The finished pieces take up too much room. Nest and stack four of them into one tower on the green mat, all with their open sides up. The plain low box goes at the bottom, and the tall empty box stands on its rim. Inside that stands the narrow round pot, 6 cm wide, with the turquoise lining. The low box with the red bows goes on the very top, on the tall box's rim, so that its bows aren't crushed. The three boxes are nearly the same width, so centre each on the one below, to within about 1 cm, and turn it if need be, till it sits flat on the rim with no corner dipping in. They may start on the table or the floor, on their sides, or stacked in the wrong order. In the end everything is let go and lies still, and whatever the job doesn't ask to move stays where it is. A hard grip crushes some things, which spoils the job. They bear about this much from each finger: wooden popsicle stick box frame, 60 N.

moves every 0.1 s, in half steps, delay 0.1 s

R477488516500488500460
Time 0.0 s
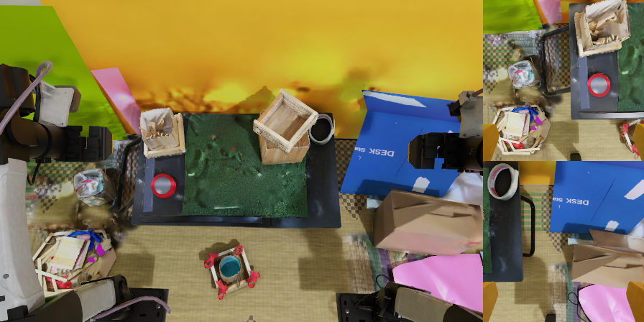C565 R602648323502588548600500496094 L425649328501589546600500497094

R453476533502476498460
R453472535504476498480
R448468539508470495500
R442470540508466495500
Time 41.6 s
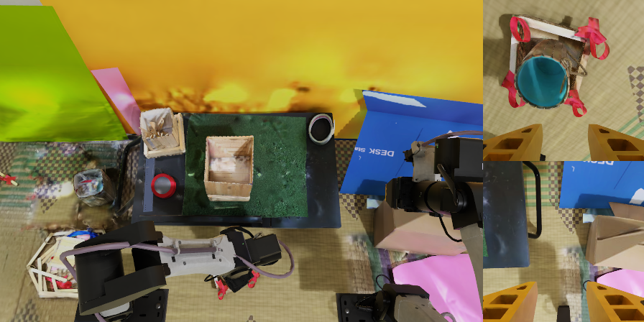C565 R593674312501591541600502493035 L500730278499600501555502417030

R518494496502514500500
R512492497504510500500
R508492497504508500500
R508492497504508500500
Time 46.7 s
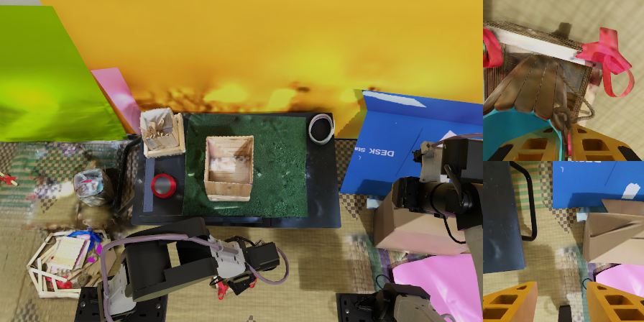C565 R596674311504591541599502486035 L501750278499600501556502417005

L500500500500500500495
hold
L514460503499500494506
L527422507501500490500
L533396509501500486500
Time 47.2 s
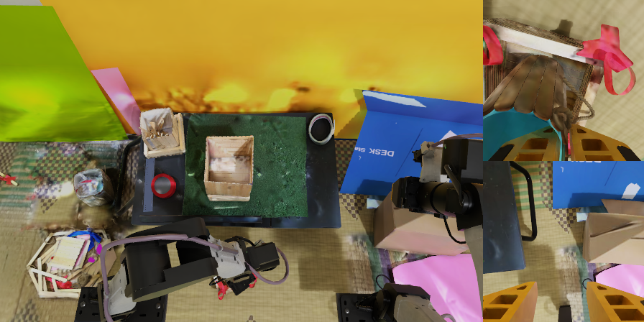C565 R596673311504591541599502486035 L500749277497600501556502417005

L550382513504500480500
L547376511502500480500
L537372508502500482500
L522362516502494482500
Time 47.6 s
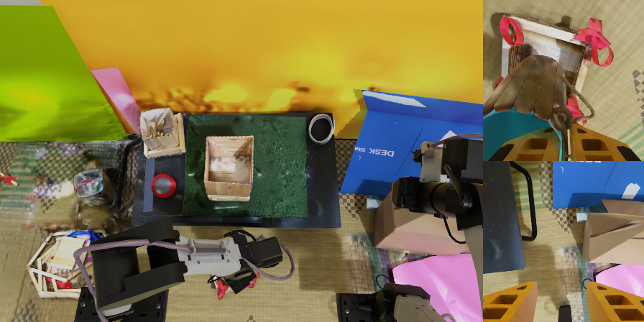C565 R596673311504591541599502486035 L500734277497600501556502417005

L510354523504488481500
L499352530506478479500
L492354537510470477500
L490356541512464477500
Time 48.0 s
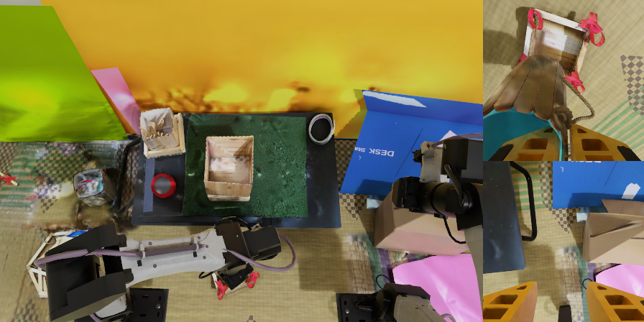C565 R596673311504591541599502486035 L497714278498600501560502420005

L488356543512462477500
L491350553514458475500
L492346557516456474500
L494342563517454472500
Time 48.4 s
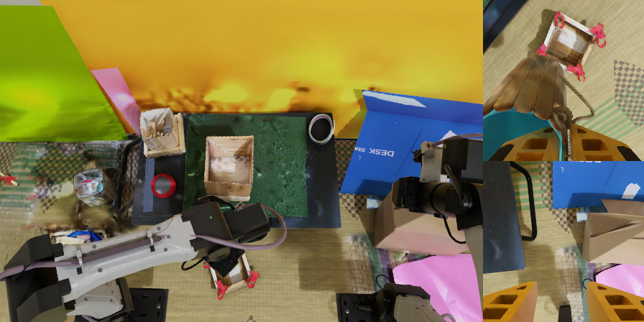C565 R596673311504591541599502486035 L493694283503600504574500433005

L494344565518452474500
L497350569519452472500
L499356572521454468500
L501368576521454468500
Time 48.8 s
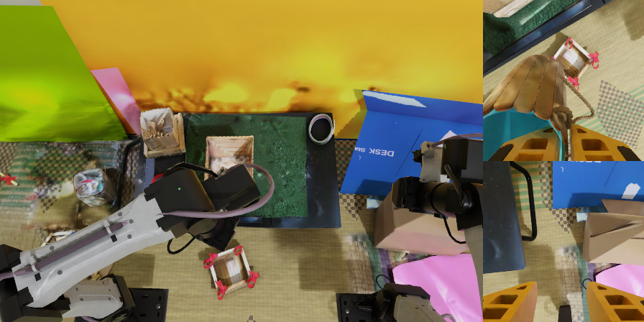C565 R596673311504591541599502486035 L492672292511599512587496452005

L502378578521456468500
L509394592519456470500
L514406601517454472500
L516436601512460481500
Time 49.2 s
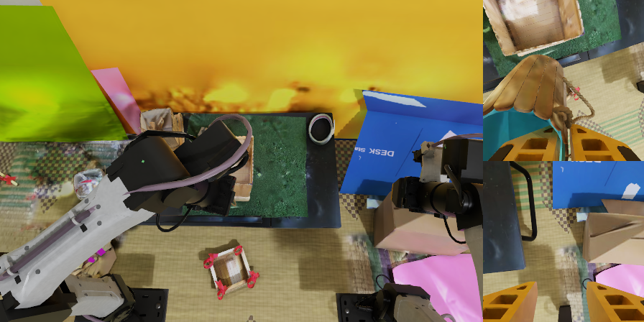C565 R596673311504591541599502486035 L495654305524594525594484471005

L515462593509466487500
L512478581505472491500
L509478567507478493500
L503488548506484497500
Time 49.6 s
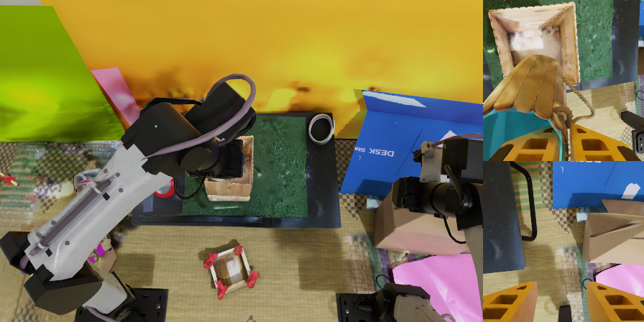C565 R596673311504591541599502486035 L499652319523593530597480487005

L499496534502488500500
L497502528500492500500
L495502527502492500500
L494498523502494500500
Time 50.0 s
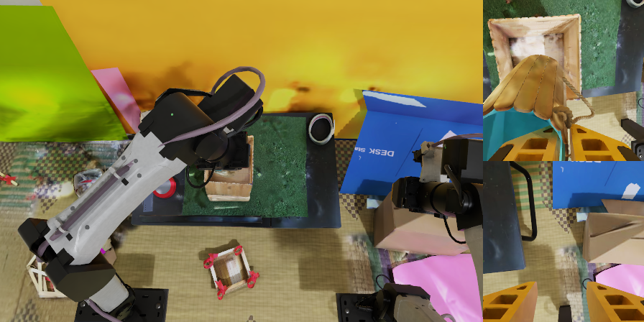C565 R596673311504591541599502486035 L500655323519594529598482491005

L494496519502494500500
L494500519500494502500
L494500519
L494498519502496500500
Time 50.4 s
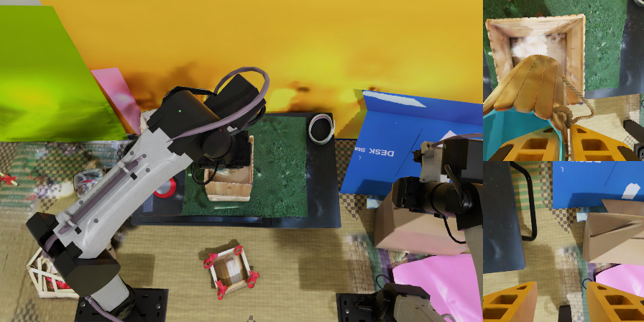C565 R596673311504591541599502486035 L501657324517595527598484493005

L492492517
L492490517
L491488515
L493488513
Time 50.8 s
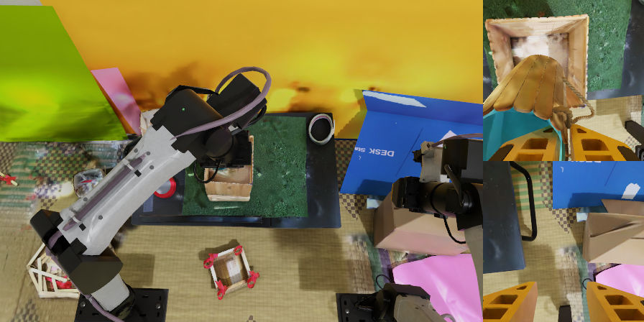C565 R596673311504591541599502486035 L500659325516595527599485493005

L493488513
L493488513
L493488511
L493488511
L493488511
L493488511
L493488511
L495488511
L497488506
L498488504
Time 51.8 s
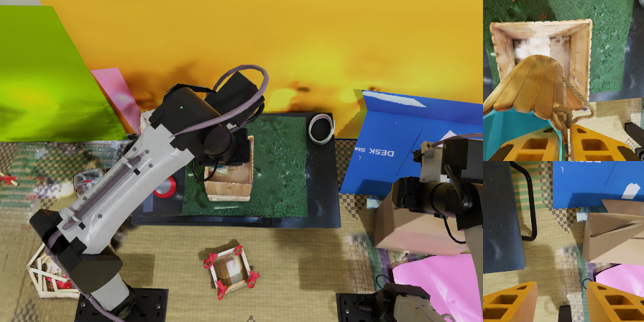C565 R596673311504591541599502486035 L500659326516595527599485495005

L500488504
L500488504
L500488504
L500488504
L500488504
L498490504
L498492502
L498494502
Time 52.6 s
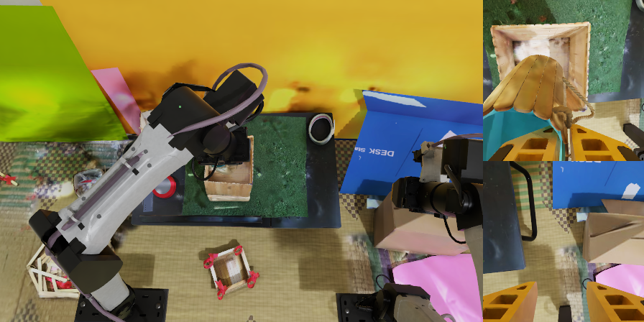C565 R596673311504591541599502486035 L500658327517595528599484495005

L500494500
L500496500
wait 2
L498502500498500502500
L496508500
L496514500496502502500
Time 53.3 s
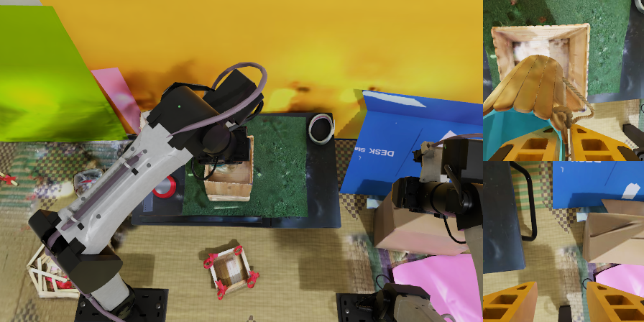C565 R596673311504591541599502486035 L500657327517594528599484495005

L494522499494502505500
L496528498492504505500
L495534494491504507500
L495538492489504507500
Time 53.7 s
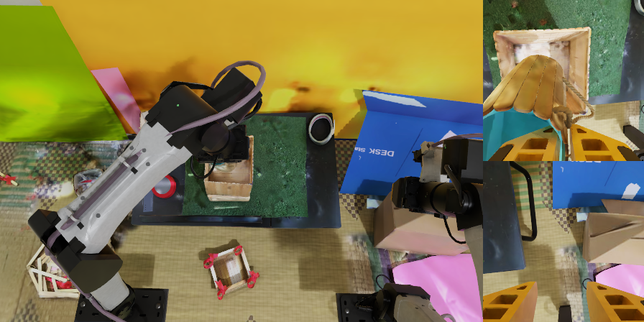C565 R596673311504591541599502486035 L499657328517594529599484495005

L495542492488504505500
L500540498485502508500
L502538498483502508500
L506532499483502508500
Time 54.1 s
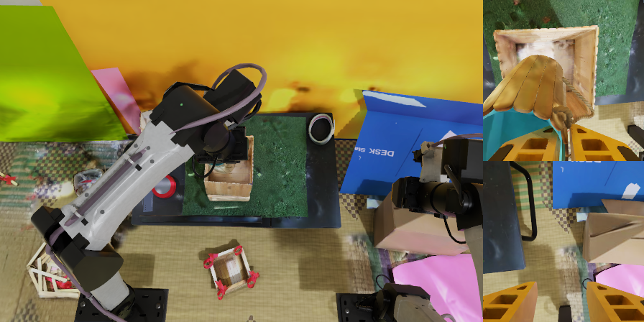C565 R596673311504591541599502486035 L498661328514596526599487495005

L508518501486502503500
L508512501488502501500
L508514499490502501500
L508520499488502503500
